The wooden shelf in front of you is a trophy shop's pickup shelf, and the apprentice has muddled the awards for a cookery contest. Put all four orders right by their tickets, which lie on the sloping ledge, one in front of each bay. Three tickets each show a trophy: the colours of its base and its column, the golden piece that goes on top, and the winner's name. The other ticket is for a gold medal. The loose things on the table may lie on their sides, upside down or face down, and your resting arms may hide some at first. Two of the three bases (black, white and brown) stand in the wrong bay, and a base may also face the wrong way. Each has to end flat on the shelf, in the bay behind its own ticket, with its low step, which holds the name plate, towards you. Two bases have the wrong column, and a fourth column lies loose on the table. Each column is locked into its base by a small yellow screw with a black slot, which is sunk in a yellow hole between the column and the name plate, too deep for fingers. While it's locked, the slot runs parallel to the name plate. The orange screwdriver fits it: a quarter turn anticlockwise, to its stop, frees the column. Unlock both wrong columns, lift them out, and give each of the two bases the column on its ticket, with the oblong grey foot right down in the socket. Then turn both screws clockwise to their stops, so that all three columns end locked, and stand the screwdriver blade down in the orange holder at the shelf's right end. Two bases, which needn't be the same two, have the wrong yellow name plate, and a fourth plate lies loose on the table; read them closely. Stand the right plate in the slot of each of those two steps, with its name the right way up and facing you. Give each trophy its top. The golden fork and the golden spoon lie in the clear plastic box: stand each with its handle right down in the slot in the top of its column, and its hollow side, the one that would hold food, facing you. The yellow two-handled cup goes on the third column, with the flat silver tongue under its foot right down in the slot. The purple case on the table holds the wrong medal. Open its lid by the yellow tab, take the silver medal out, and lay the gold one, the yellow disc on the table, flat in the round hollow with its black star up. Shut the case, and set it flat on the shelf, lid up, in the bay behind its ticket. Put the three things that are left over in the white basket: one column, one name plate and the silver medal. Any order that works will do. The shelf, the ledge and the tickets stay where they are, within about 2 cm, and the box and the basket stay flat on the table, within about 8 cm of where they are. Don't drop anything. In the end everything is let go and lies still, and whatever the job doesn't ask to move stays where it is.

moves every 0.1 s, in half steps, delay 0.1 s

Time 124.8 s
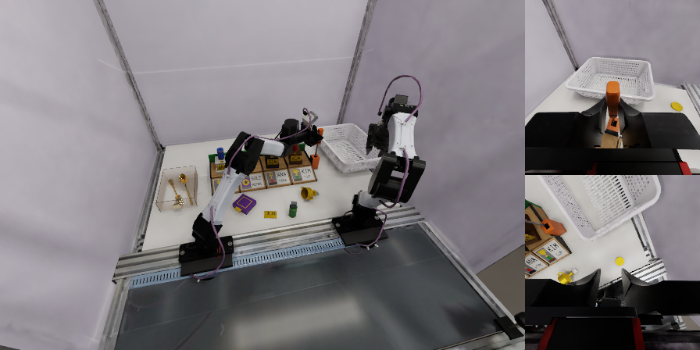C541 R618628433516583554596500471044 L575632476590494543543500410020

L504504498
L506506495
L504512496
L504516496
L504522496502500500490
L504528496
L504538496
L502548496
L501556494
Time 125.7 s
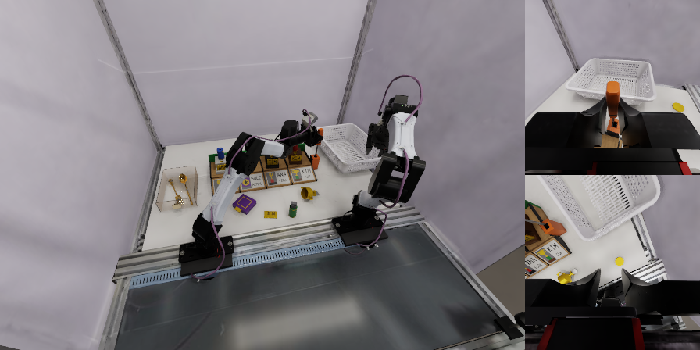C541 R618628434516583554596500471044 L575633477590492542543501410020

L499564492
L499570490
L499576492496500504490
L501590494495500507490
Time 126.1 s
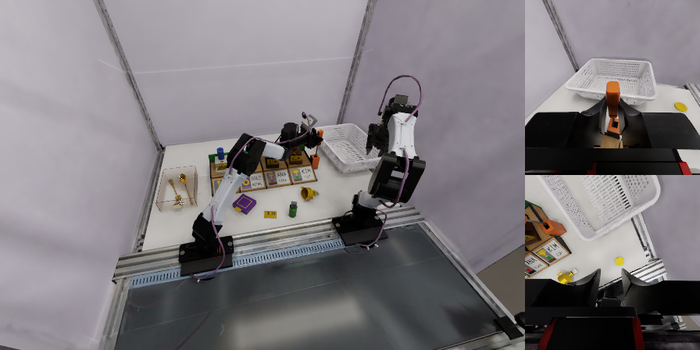C541 R618628434516583554596500471044 L575635477590489542542503409020

L502604496491500507490
L502618496489500511490
L500630496485498513490
L500630496482498518490
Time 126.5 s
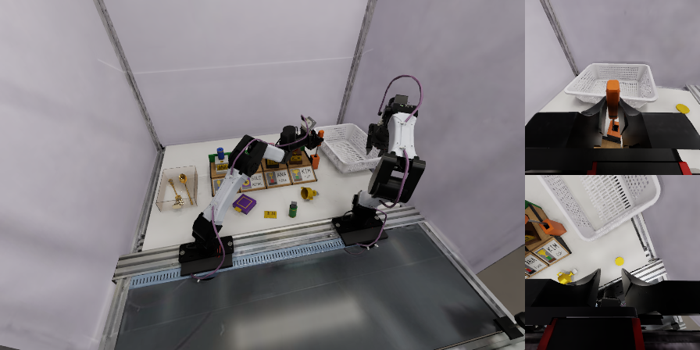C541 R618628434516583554596500471044 L576635476590482539541505409020

L498628498478496520490
L498630498476496522490
L498630498474496525490
L498630498474496525490
